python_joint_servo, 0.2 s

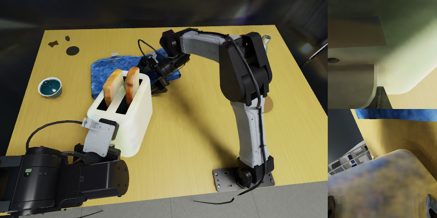R joints 24 133 102 -59 -68 24, 336 13 96, -38 84 -38, -22 -48 -85, 91. L joints -89 63 49 -59 -35 -66, 99 100 142, 57 -22 -79, -32 -95 3, 0. Camera -33 -9 617, 45 -9 -89, -9 -99 5
right.servo_j([0.424, 2.317, 1.778, -1.034, -1.180, 0.412])
right.gripper.move(0.091)
left.servo_j([-1.559, 1.105, 0.850, -1.037, -0.606, -1.153])
left.gripper.move(0.000)

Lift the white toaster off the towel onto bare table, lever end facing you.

right.servo_j([0.484, 2.316, 1.759, -1.115, -1.198, 0.347])
right.gripper.move(0.090)
left.servo_j([-1.753, 1.364, 0.823, -1.016, -0.867, -1.417])
